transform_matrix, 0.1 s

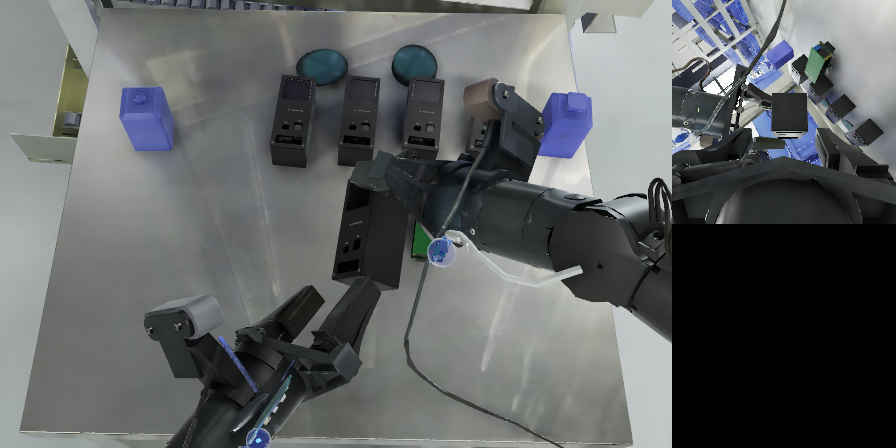R 280 -35 160, 50 58 -64, 4 72 69, 43. L 175 15 164, 81 -54 -24, 17 60 -79, 57. Camera -4 20 712, 41 -1 -91, 1 -100 2
right matrix: -0.865 0.039 0.501 0.280 0.371 0.722 0.585 -0.035 -0.339 0.691 -0.638 0.160; gripper: 0.043
left matrix: -0.564 0.167 0.809 0.175 -0.596 0.595 -0.539 0.015 -0.571 -0.786 -0.236 0.164; gripper: 0.057

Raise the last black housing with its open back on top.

right matrix: -0.857 0.041 0.514 0.282 0.385 0.714 0.585 -0.034 -0.343 0.699 -0.628 0.164; gripper: 0.000
left matrix: -0.544 0.181 0.819 0.176 -0.592 0.609 -0.528 0.020 -0.594 -0.772 -0.224 0.165; gripper: 0.058
